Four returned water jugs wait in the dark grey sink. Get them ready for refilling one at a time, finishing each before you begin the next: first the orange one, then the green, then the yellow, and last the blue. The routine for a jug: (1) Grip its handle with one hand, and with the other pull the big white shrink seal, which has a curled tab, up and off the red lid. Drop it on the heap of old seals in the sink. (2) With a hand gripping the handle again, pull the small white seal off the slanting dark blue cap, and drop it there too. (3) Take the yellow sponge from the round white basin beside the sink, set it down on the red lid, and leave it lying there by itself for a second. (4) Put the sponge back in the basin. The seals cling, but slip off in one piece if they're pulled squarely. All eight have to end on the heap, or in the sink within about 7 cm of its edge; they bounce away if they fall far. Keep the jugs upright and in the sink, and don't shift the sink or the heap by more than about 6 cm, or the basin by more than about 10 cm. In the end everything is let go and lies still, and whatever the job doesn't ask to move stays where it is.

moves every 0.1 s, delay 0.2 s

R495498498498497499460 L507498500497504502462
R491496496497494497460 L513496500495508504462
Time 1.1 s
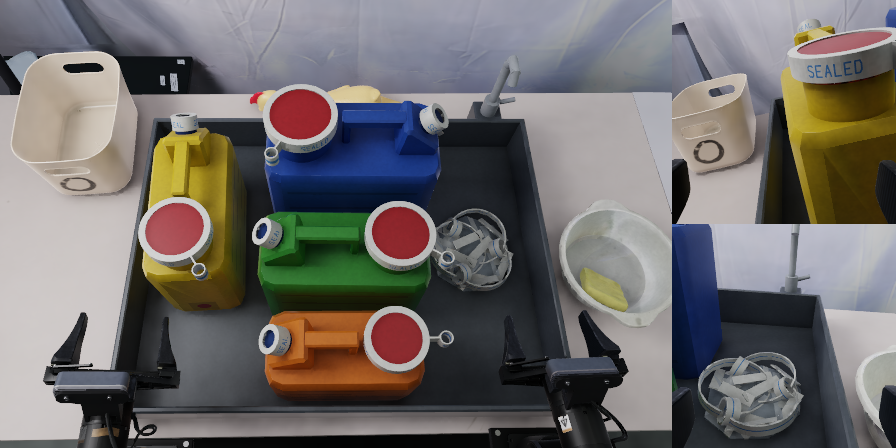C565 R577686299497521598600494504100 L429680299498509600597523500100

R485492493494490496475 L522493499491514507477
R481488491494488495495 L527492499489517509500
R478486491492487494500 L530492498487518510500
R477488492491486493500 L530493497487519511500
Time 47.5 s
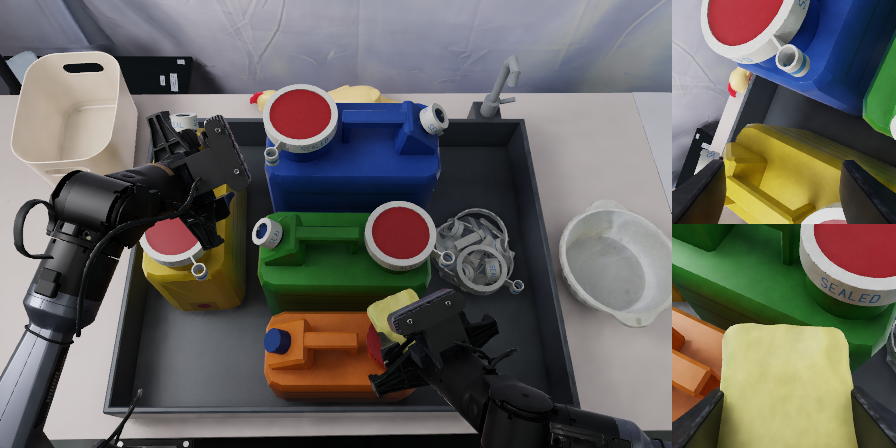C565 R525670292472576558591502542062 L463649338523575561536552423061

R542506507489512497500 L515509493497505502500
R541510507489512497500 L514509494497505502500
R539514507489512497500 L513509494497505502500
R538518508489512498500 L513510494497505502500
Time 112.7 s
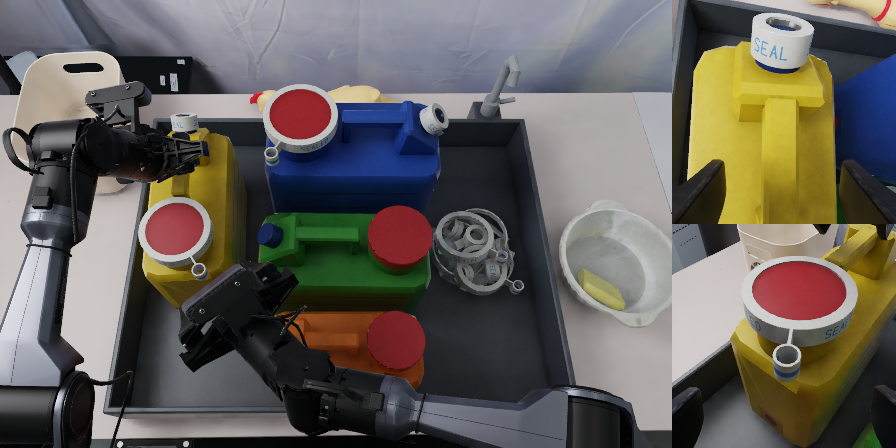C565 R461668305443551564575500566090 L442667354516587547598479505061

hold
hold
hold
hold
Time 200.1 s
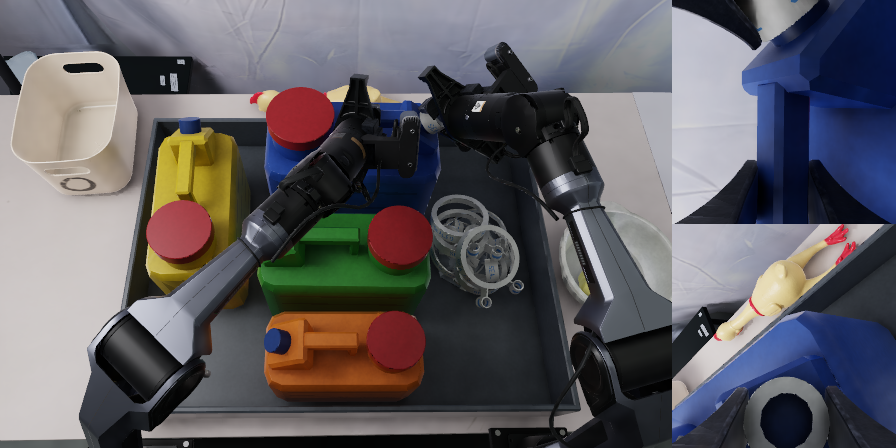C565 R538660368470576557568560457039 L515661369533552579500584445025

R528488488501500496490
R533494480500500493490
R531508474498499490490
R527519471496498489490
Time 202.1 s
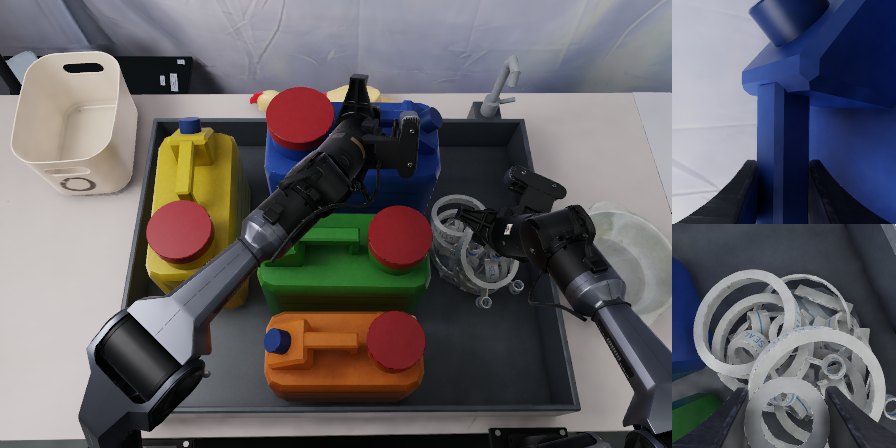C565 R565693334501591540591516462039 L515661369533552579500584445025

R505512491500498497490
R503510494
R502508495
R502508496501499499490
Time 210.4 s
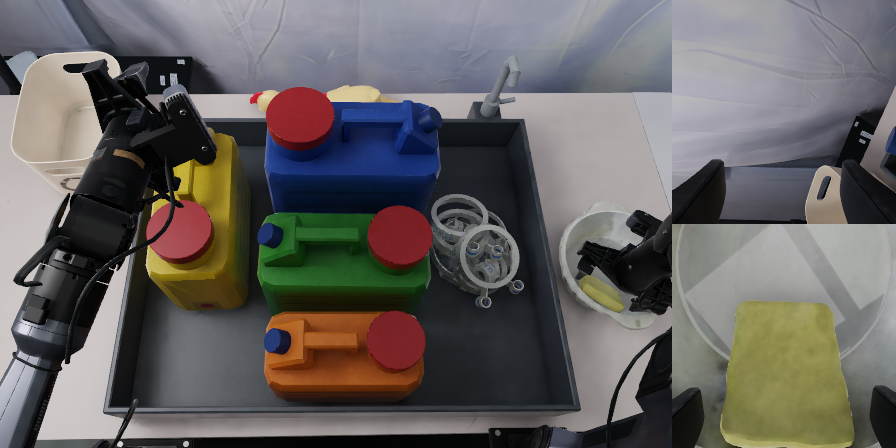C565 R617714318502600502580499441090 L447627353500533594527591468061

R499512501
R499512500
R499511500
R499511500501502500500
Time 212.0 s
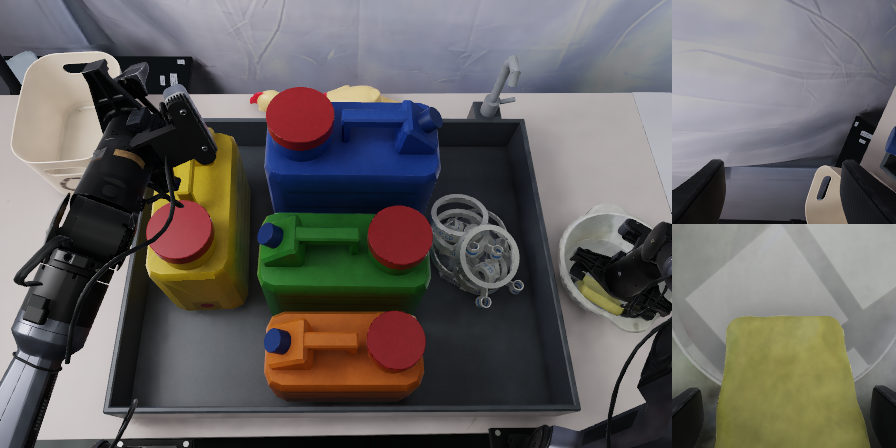C565 R617721318502600503579500439090 L447627353500533594527591468061

R500500500500500500495
R500500500500500500492
R500499501500500499492
R501499501500500499492
R501499501500500500492
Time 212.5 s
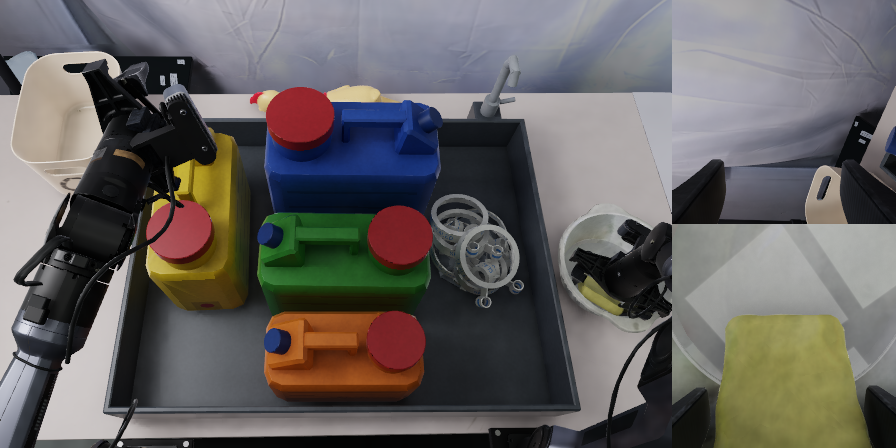C565 R617721318502600503579500439081 L447627353500533594527591468061

R500499501500500500492
R500499501500499500492
R500499501500499500492
R500499501500500500492
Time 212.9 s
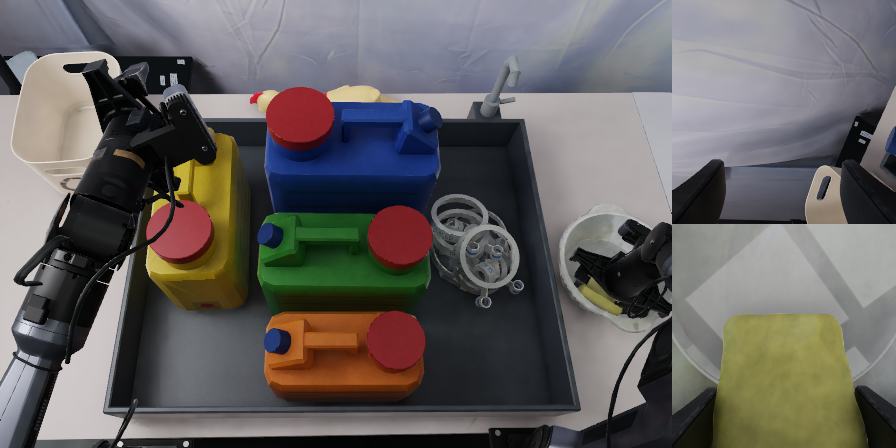C565 R617721318502600503578500438069 L447627353500533594527591468061

R500499501500500500492
R500499501500500500492
R501499500500500500495
R500499500500500500495
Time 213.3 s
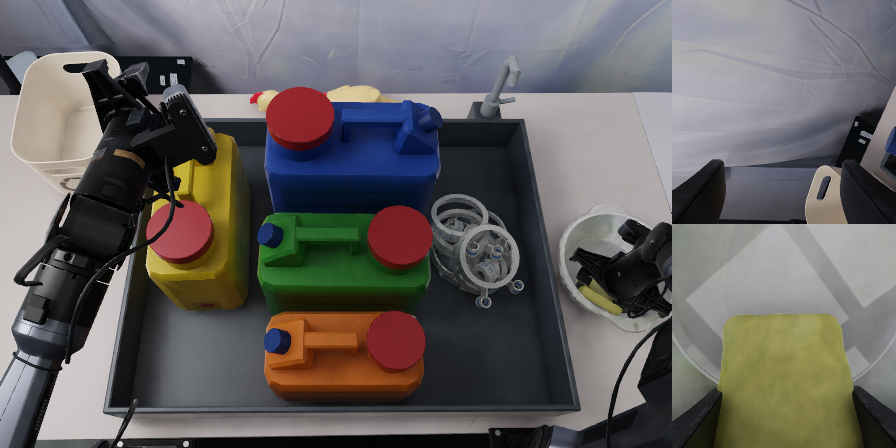C565 R617721318502600503578500438063 L447627353500533594527591468061

R500486499500500500506
R500472499
R498458500501499499500
R496449502
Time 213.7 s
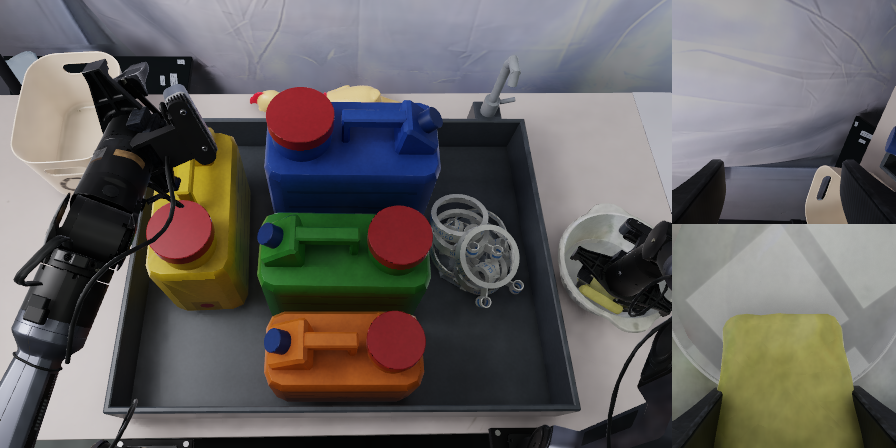C565 R617720318502600503578500438063 L447627353500533594527591468061

R488448515505495497500
R481451528508491495500
R474454538511488493500
R471456542512488493500
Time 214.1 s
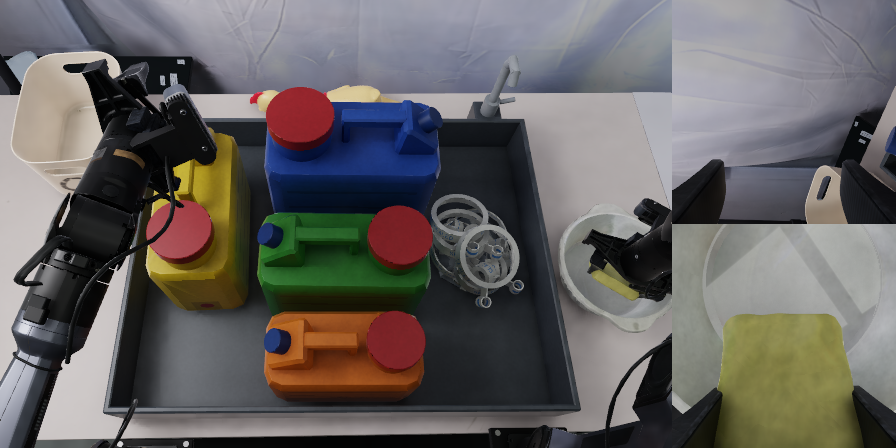C565 R615705321504600506580500441063 L447627353500533594527591468061

R469457541513488493500
R468458540513488493500
R467458538513487493500
R465457537513487494500
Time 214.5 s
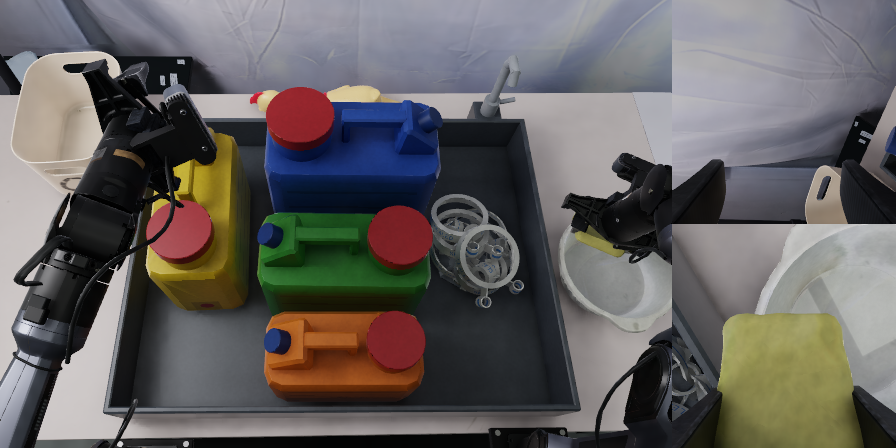C565 R605692336508598520588502453063 L447627353500533594527591468061

R463457534514488494500
R461457533514488495500
R459458531514488495500
R458457530514488496500
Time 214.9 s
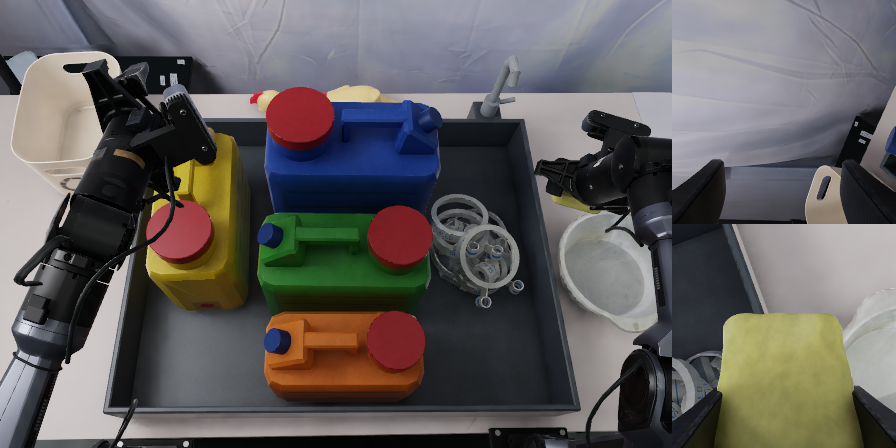C565 R593679348510593535594503467063 L447627353500533594527591468061

R456460528513489496500
R454462526513489497500
R452463523513489497500
R452463520513489498500
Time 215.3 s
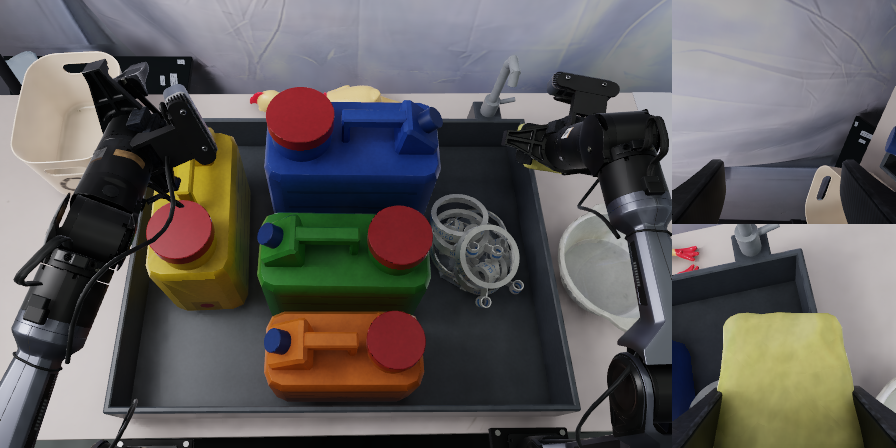C565 R578666358507586550598503481063 L447627353500533594527591468061

R450463518513489498500
R449463517513489499500
R451470514511490499500
R455477510509491499500
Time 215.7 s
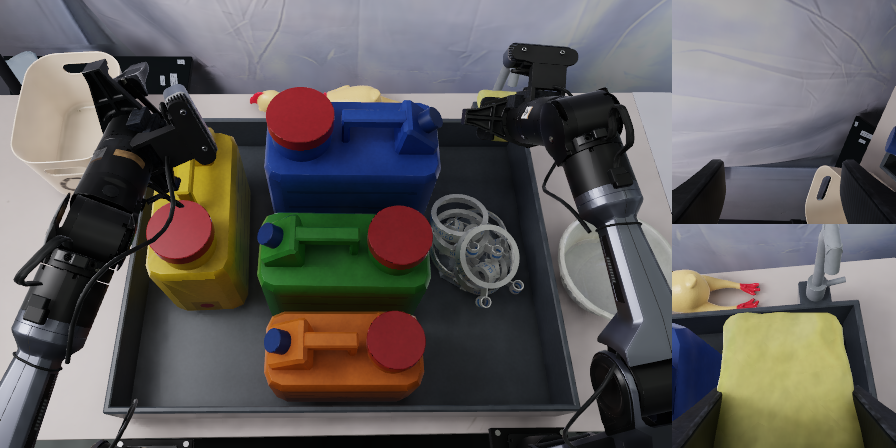C565 R561655364501579561600503495063 L447627353500533594527591468061

R460482508507492499500
R460487507506492500500
R458490505506492500500
R458492504505492500500
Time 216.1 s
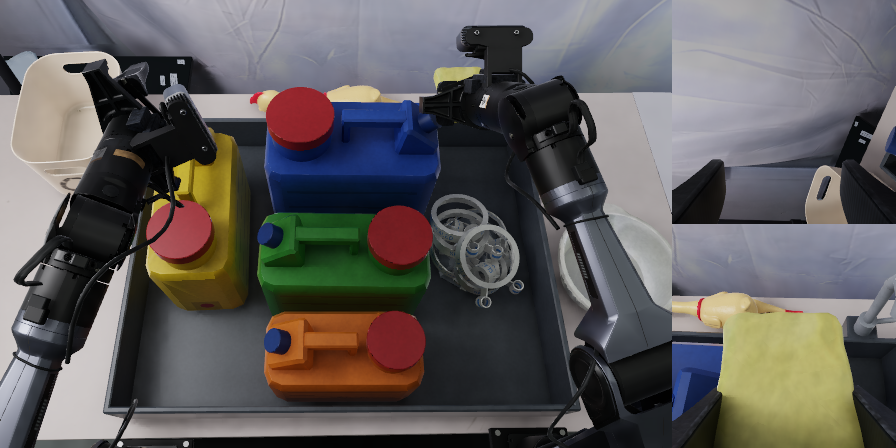C565 R546648368493573568600503506063 L447627353500533594527591468061

R457492503506492500500
R457492503506492500500
R458493503506492500500
R457494502506492500500
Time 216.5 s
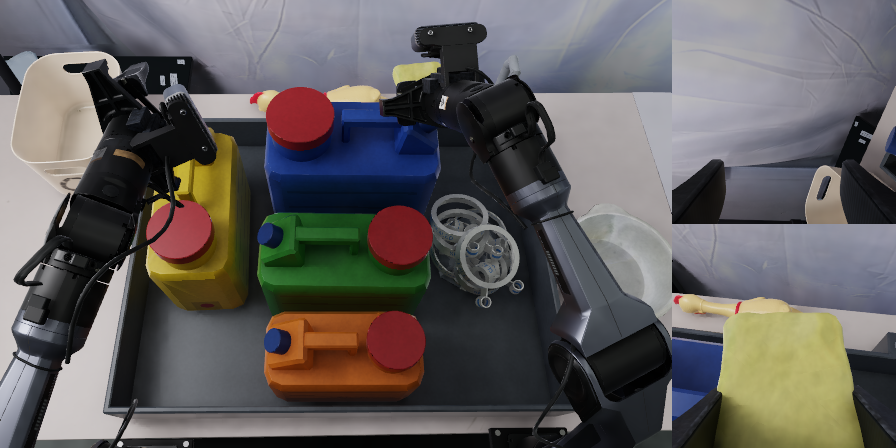C565 R533648368488572568599503514063 L447627353500533594527591468061

R456494501506492500500
R456494501506492500500
R456495500506492501500
R456496498506493501500
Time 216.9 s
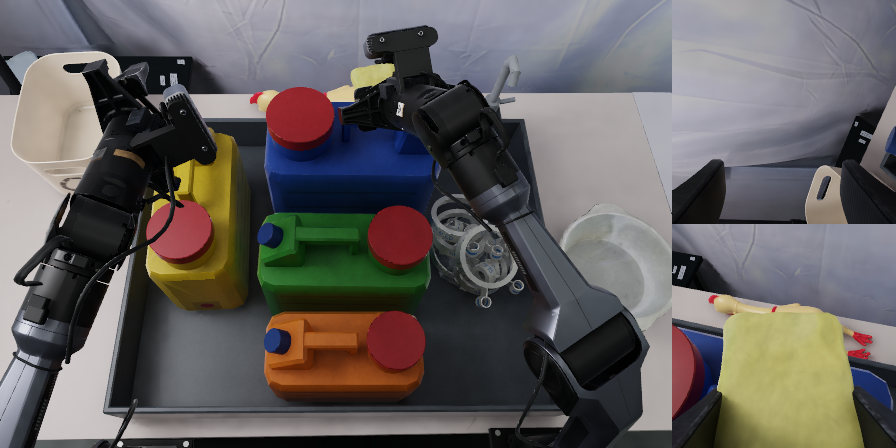C565 R517648368481570569597502525063 L447627353500533594527591468061

R457496498506493501500
R460497499506494501500
R464498499506494501500
R470498500506495501500
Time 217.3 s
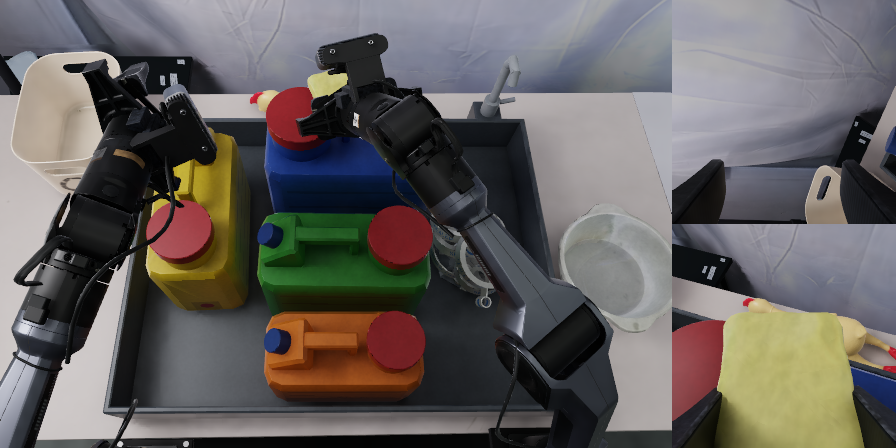C565 R504649366476568569595501532063 L447627353500533594527591468061

R476497500505496501500
R481495501505497501500
R486497501504498501500
R491499502504499501500
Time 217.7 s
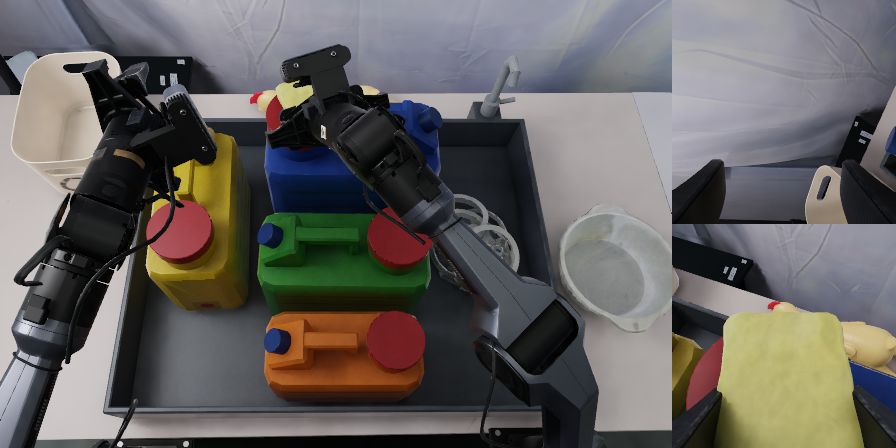C565 R494652365472566569593500538063 L447627353500533594527591468061

R494500502504499502500
R495502502503499501500
R496502501503499501500
R496499500503499501500
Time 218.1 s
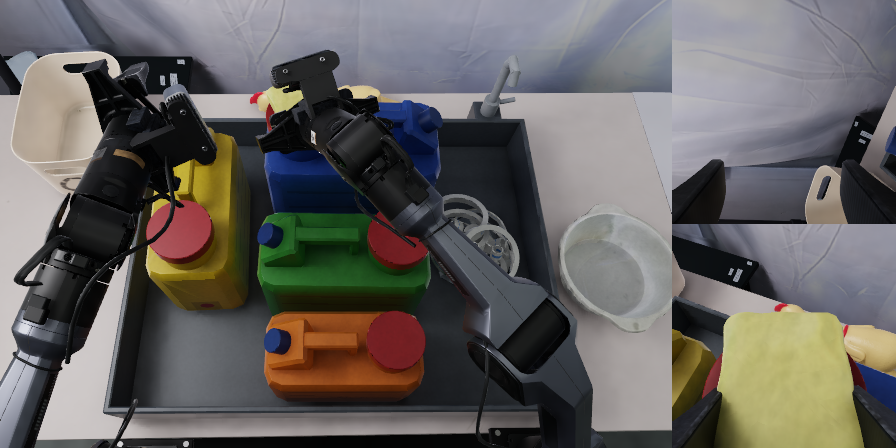C565 R490654365471566569592500539063 L447627353500533594527591468061

R497499500503499501500
R498498500
R499498500
R499498500
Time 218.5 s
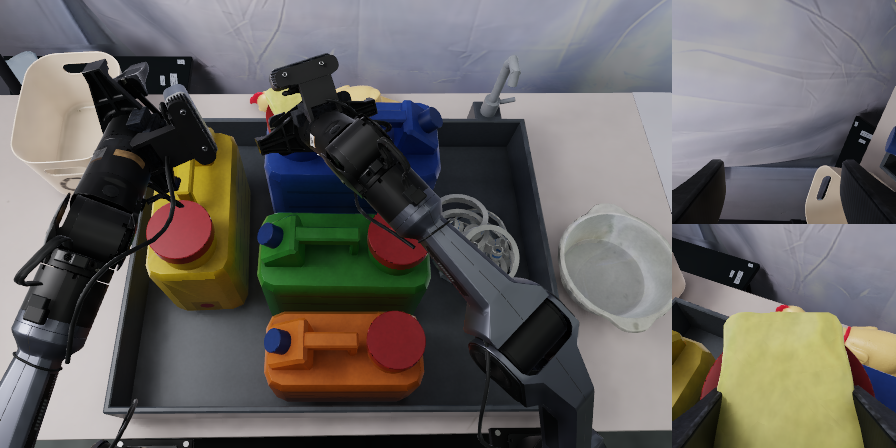C565 R490655366470564570592500539063 L447627353500533594527591468061

R499498499
R499498499
R500498500
R500498500
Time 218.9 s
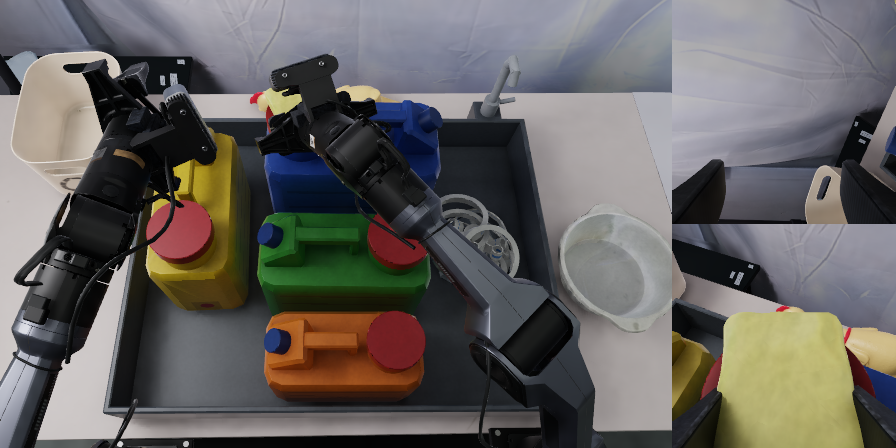C565 R489655366470564571592500539063 L447627353500533594527591468061

hold
hold
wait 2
R500499500500500500533
R500499500500500500533
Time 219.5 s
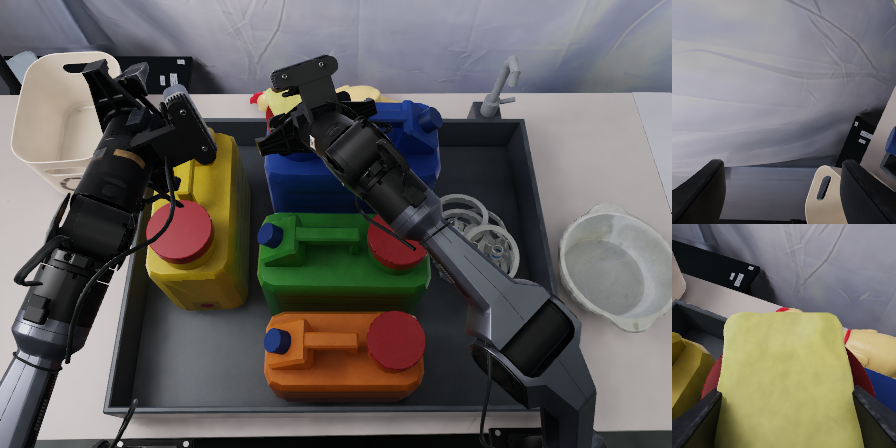C565 R489655366470564571592500540063 L447627353500533594527591468061

R500499499500500500521
hold
hold
hold
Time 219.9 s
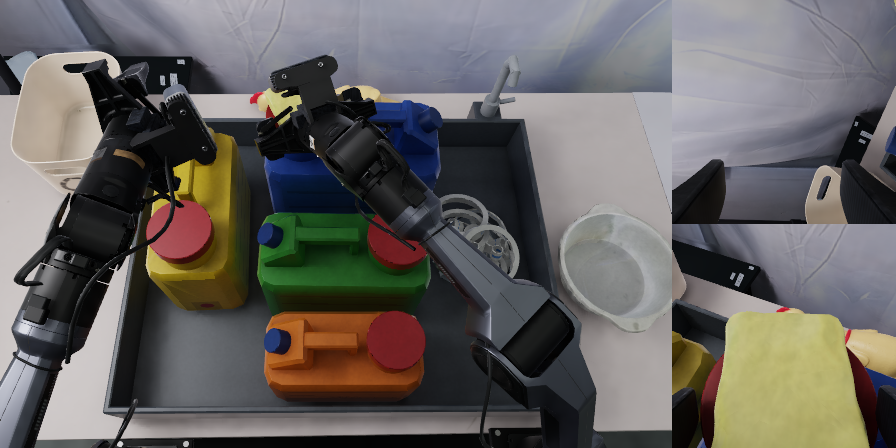C565 R489655366469564571592500540096 L447627353500533594527591468061

hold
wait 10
R500500500500500500495
R500500500500500500495
R500500500500500500492
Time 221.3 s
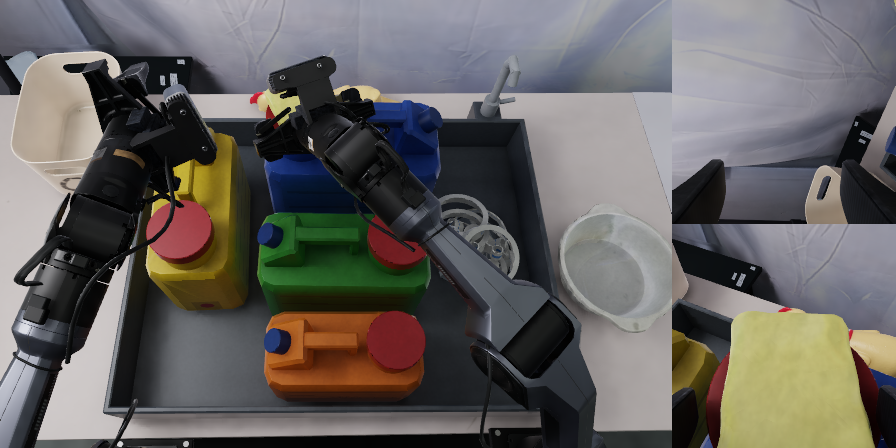C565 R489655365469563571592500540095 L447627353500533594527591468061

R500500501500500500492
R500500501500500500492
R500500500500500500492
R500500500500501500492
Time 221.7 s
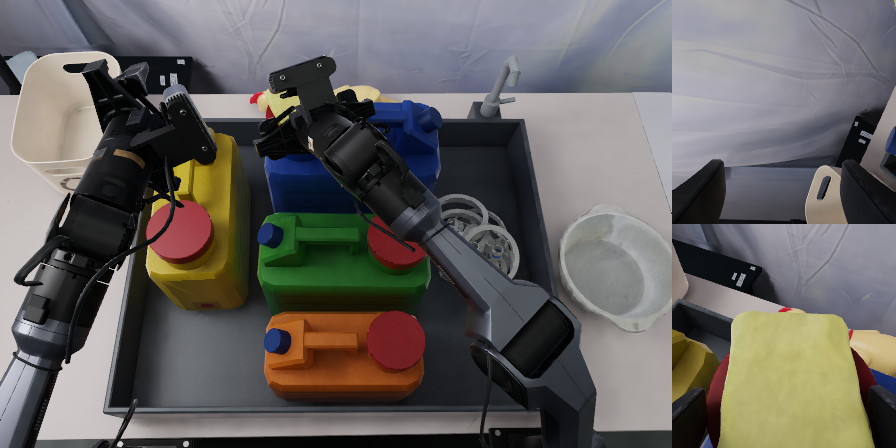C565 R489655365469563571592500540084 L447627353500533594527591468061

R500500500500500500492
R500500500500500500492
R499500500500500500492
R499500500500500500492
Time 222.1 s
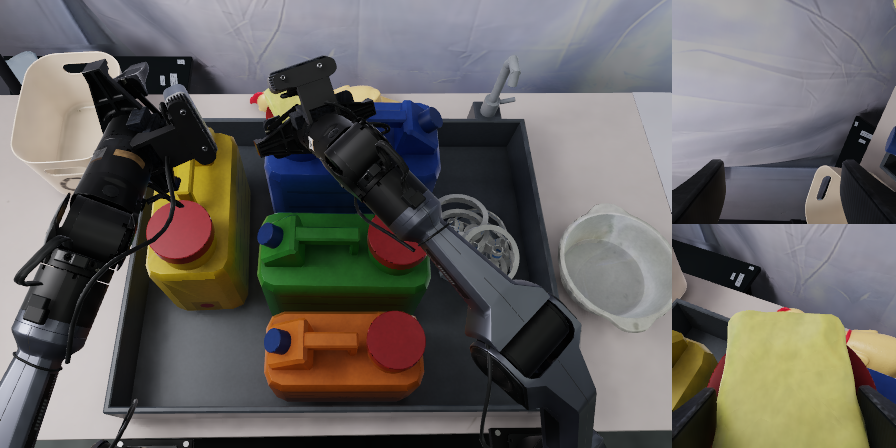C565 R489655365470563571592499540074 L447627353500533594527591468061

R499500500500500500492
R499500500500500500492
R499500500500500500492
R499501500500500500492
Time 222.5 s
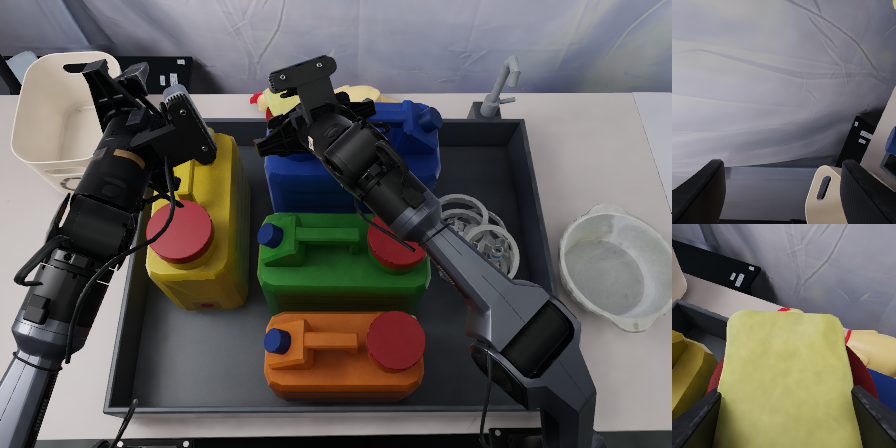C565 R489655365470563571592499540063 L447627353500533594527591468061

R500501501500500500495
R500502501500500500495
R502493500500500500506
R504483500
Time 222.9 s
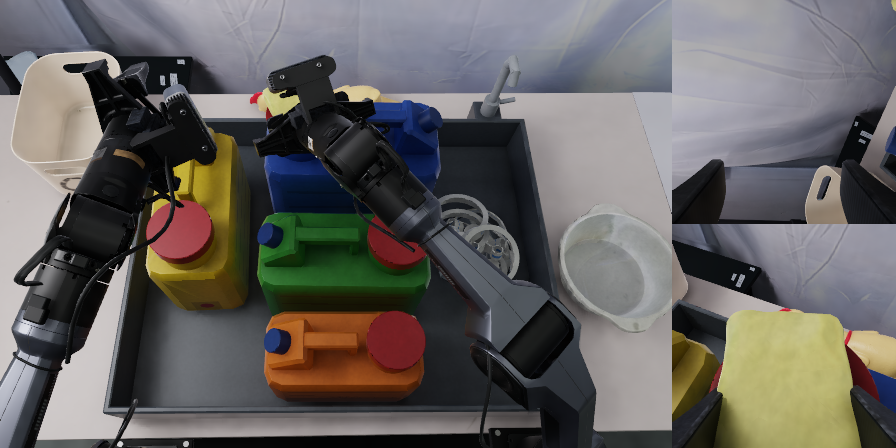C565 R489655365469563571592499540063 L447627353500533594527591468061

R518481499498503501500
R532484497496506502500
R538489498495507502500
R544491498495508502500
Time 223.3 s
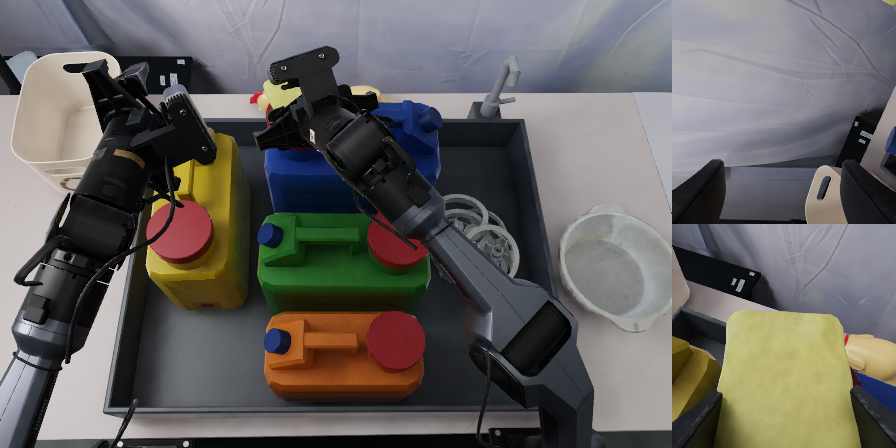C565 R489650365469563572592500539063 L447627353500533594527591468061

R545493497495509503500
R546495496494509503500
R547497496494510503500
R548497495494510503500
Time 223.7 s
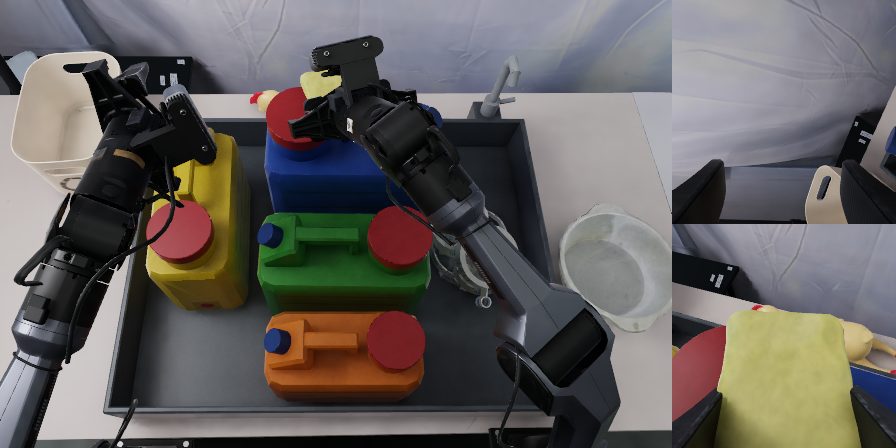C565 R504647364475566571595503531063 L447627353500533594527591468061

R547498495494510504500
R547498495494509504500
R547499494495509504500
R546499494495509503500
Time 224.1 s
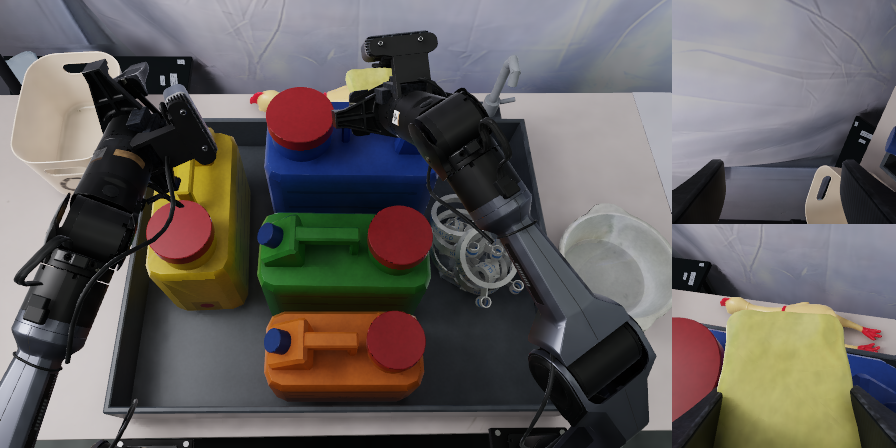C565 R519645364481570569598507520063 L447627353500533594527591468061

R546501492495510503500
R546502491494510503500
R545504491494509503500
R544509488493509503500
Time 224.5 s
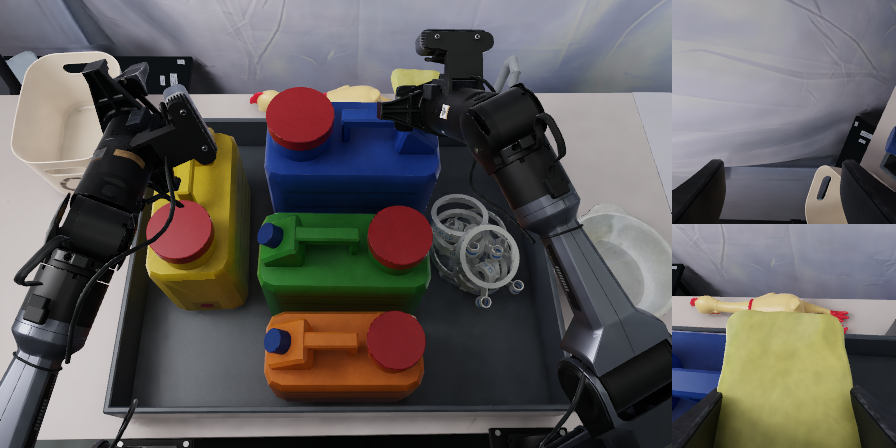C565 R533645362486572568599511508063 L447627353500533594527591468061

R542515486492509503500
R540518485492508502500
R537522483491507502500
R535524482491507502500
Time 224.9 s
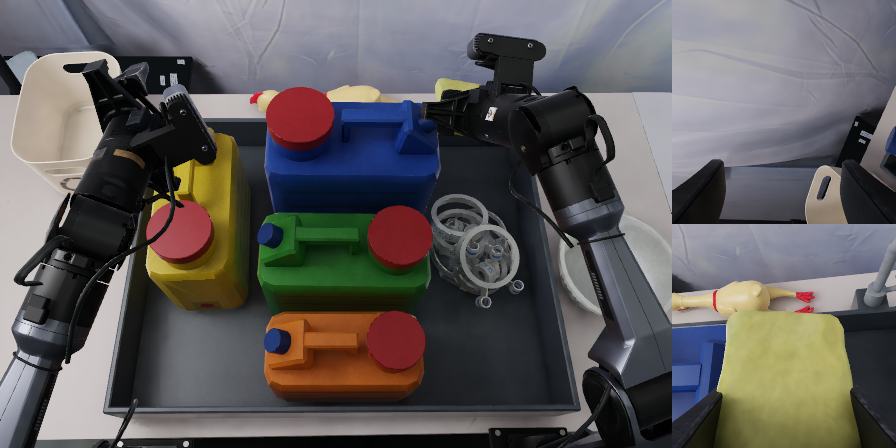C565 R547647359491577563599514496063 L447627353500533594527591468061

R534525481490507502500
R533527480490507501500
R533527480490507501500
R532527479491506501500
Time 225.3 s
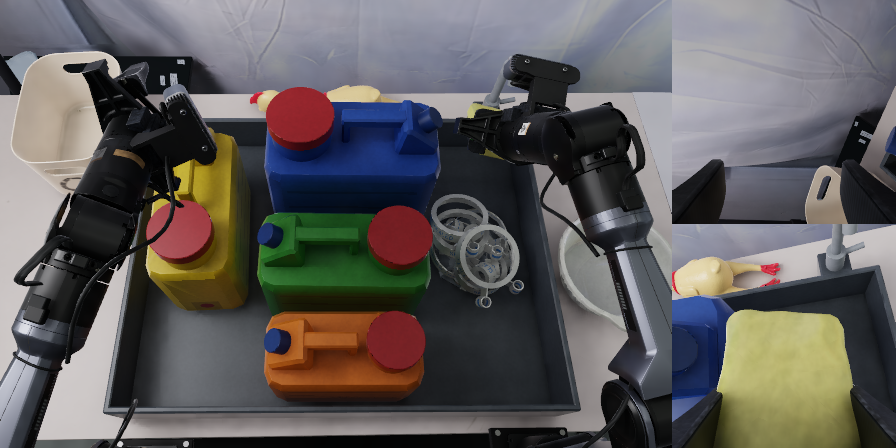C565 R558654355495582557598515487063 L447627353500533594527591468061

R531527479491506502500
R531528479491507502500
R531527480491507502500
R531527480492507501500
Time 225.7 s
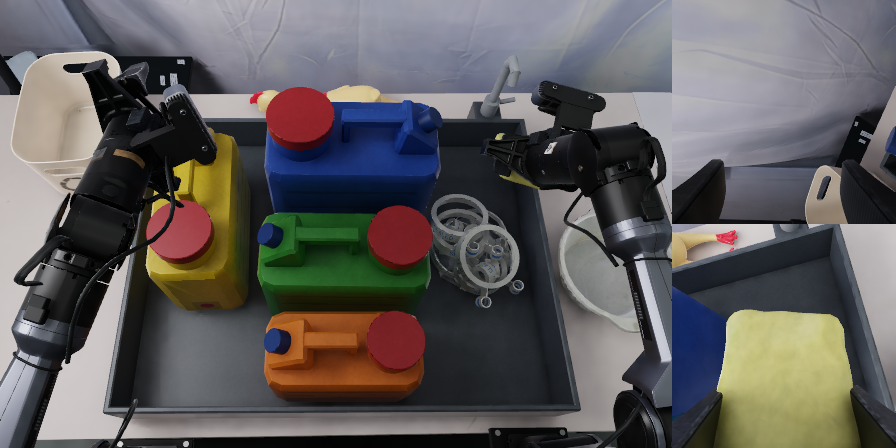C565 R570664348499588547596513477063 L447627353500533594527591468061

R531527480492507501500
R530527480492507502500
R530527481492507502500
R529527481493506502500
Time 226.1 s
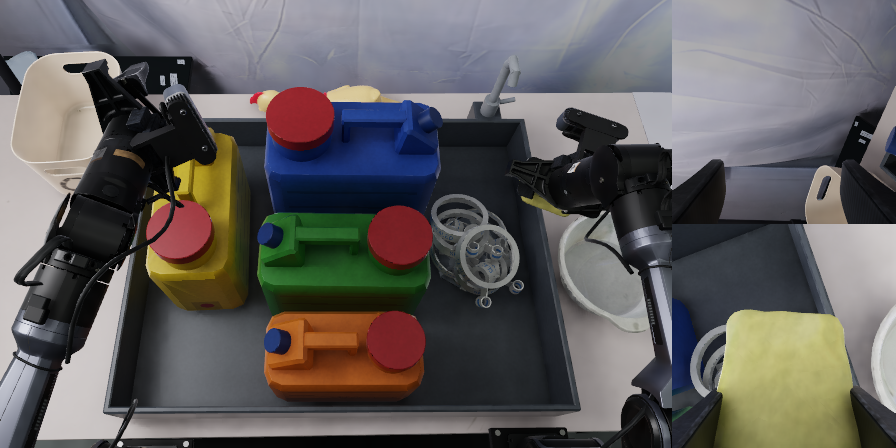C565 R579672342502592539594511468063 L447627353500533594527591468061

R529526481493506502500
R529526481493507502500
R530526481493507502500
R529528481493507502500
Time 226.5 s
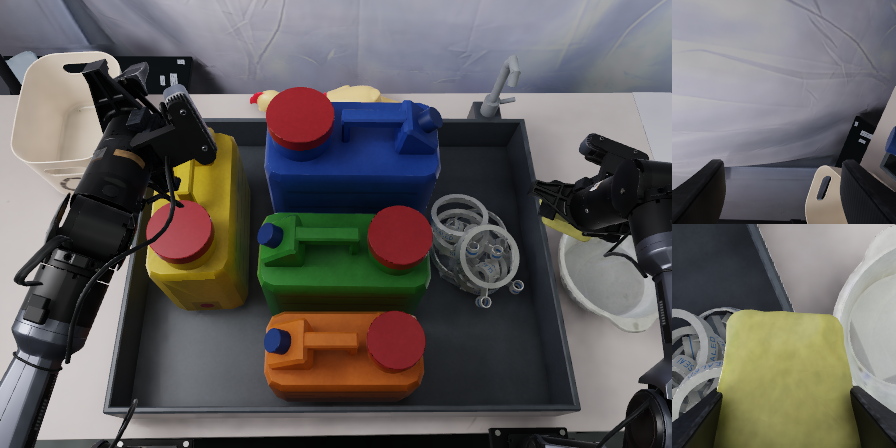C565 R589680336504596529591508460063 L447627353500533594527591468061

R529530481493507502500
R529532481492507502500
R529532481492507502500
R528533480492506502500
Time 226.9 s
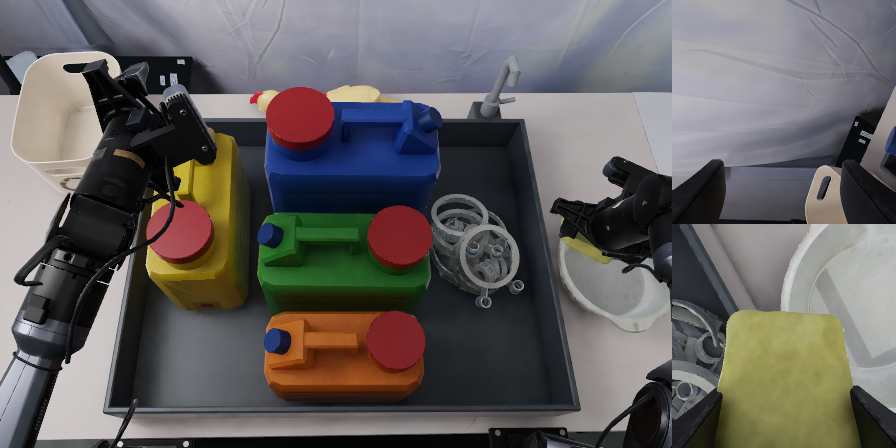C565 R600689329505598520587505451063 L447627353500533594527591468061

R528534480492506502500
R528534480492506502500
R525538482493505501500
R521538484494504501500
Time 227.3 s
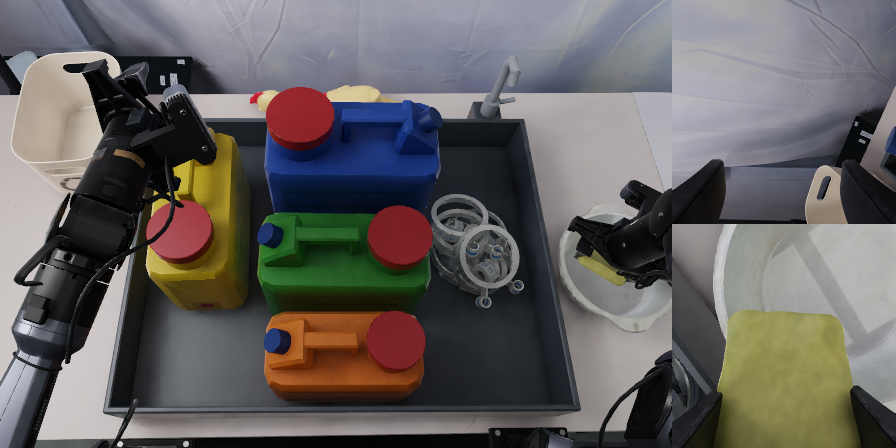C565 R609698323504599511583503444063 L447627353500533594527591468061

R517536487495503501500
R512527491497503501500
R507523494
R503521496
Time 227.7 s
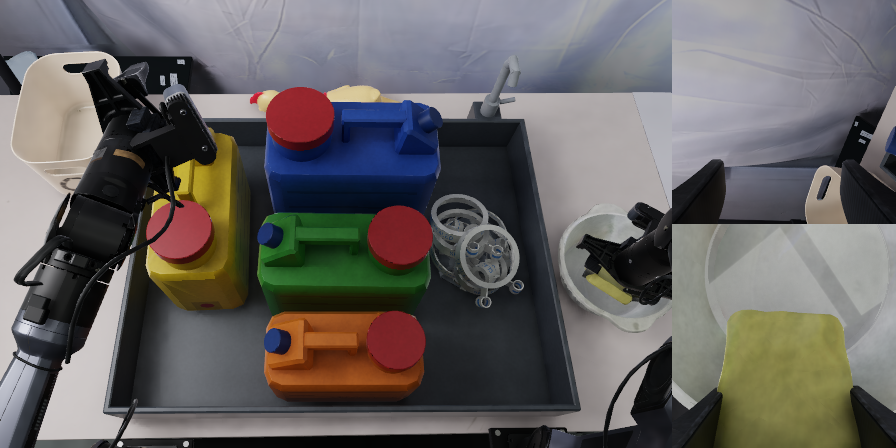C565 R615709319504600505580500440063 L447627353500533594527591468061

R502521497
R502519497
R502516497
R501515497
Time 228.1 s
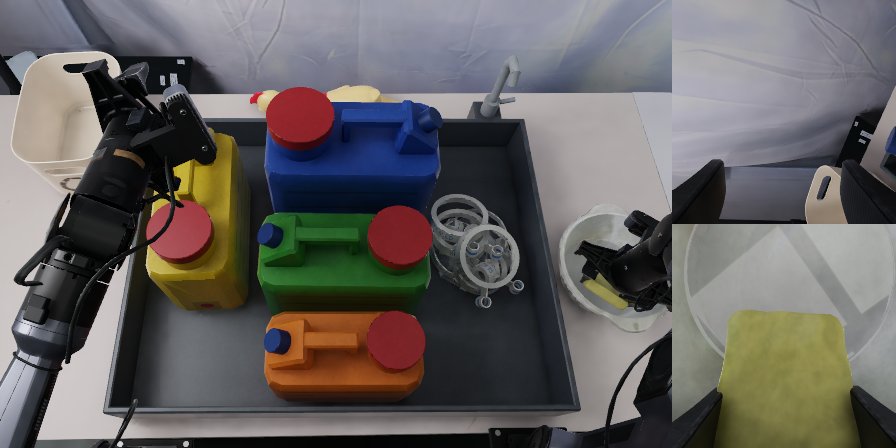C565 R616714318504600504579500439063 L447627353500533594527591468061

R501514496
R501514496
R501513496
R501510496
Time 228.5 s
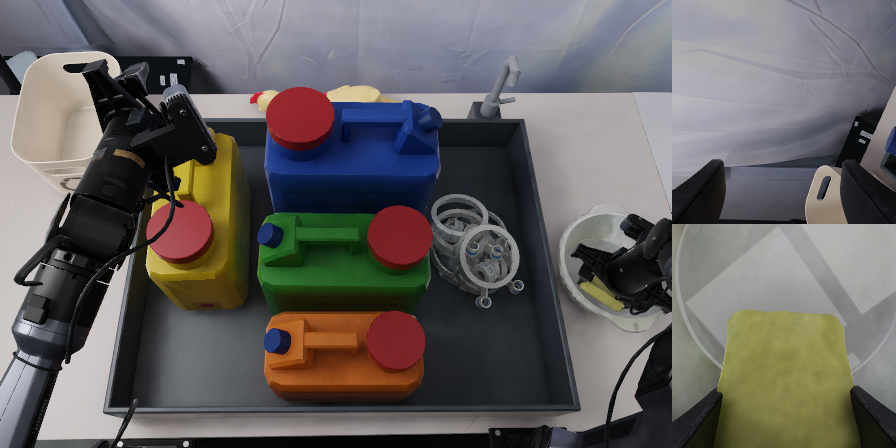C565 R616717318504600505579500439063 L447627353500533594527591468061

R501508496
R501506495
R500506495
R500505495
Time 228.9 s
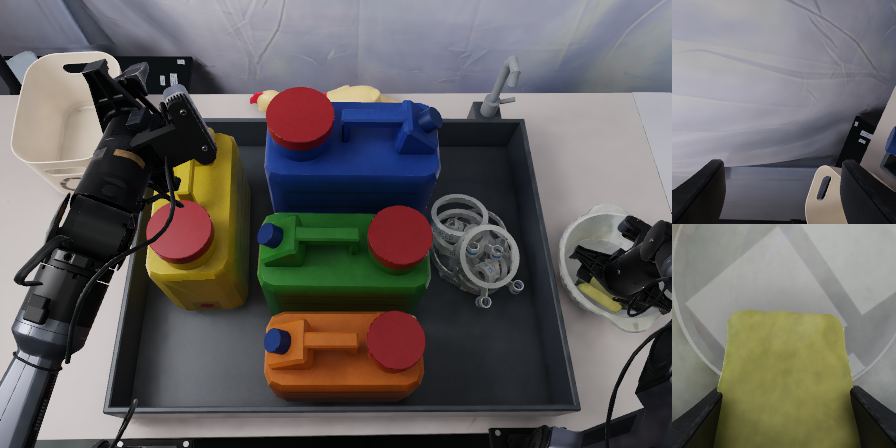C565 R616719319504600505579500439063 L447627353500533594527591468061

R500505495
R501504496
R500503498
R500502499
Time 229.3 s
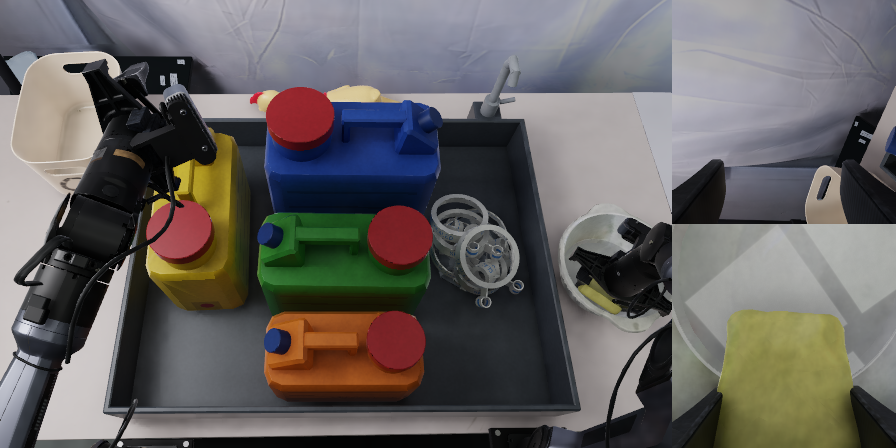C565 R616720318503600504579500439063 L447627353500533594527591468061

hold
hold
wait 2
R500500500500499500528
R500500500500500500528
